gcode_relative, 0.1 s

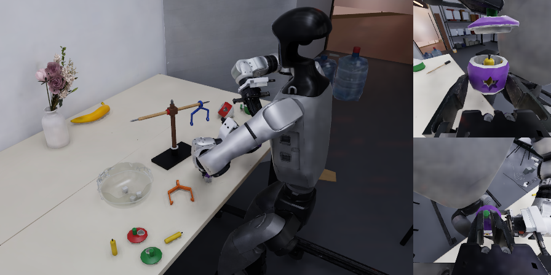R 123 -19 191, -63 51 -59, 58 81 9, 11. L 135 -9 105, -58 -81 -10, -81 59 -4, 60. Camera -264 889 718, 46 -72 -52, -84 -54 0

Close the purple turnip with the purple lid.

T1 G91 G1 X0.8 Y0.4 Z-2.8 A0.0 B0.0 C0.0 S0.0
T2 G91 G1 X0.0 Y0.0 Z0.0 A0.0 B0.0 C0.0 S45.2
